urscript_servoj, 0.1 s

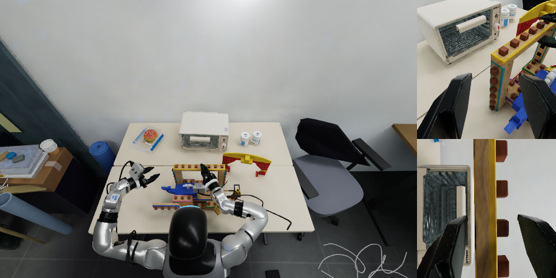R joints -68 -56 65 -31 -16 46 -5, 374 -28 207, 88 48 1, -2 0 100, 44. L joints -45 97 -7 0 -83 39 -39, 327 185 262, 65 -69 -31, -73 -69 0, 43. Camera -111 -44 1030, 63 -2 -78, -2 -100 1
servoj([-1.1881, -0.9740, 1.1285, -0.5388, -0.2743, 0.8045, -0.0847]) # right
rq_move(118) # right
servoj([-0.7850, 1.6893, -0.1166, 0.0040, -1.4449, 0.6782, -0.6800]) # left
rq_move(122) # left

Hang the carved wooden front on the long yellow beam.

servoj([-1.1888, -1.0493, 1.1028, -0.4576, -0.2208, 0.4754, -0.1095]) # right
rq_move(114) # right
rq_move(118) # left
